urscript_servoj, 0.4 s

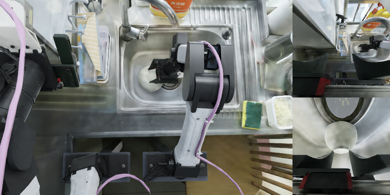R joints -3 138 71 -27 -19 81, 351 -64 -119, -5 33 -94, -99 -10 2, 56. L joints 15 58 74 -51 13 10, 277 179 312, 83 0 -56, -1 -100 -1, 87. Camera 141 0 698, 13 -5 -99, 0 -100 5
servoj([-0.0493, 2.4153, 1.2424, -0.4688, -0.3271, 1.4141]) # right
rq_move(91) # right
servoj([0.2697, 1.0188, 1.2938, -0.8852, 0.2236, 0.1711]) # left
rq_move(0) # left

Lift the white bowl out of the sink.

servoj([-0.0493, 2.3594, 1.2312, -0.4950, -0.3246, 1.4209]) # right
rq_move(126) # right
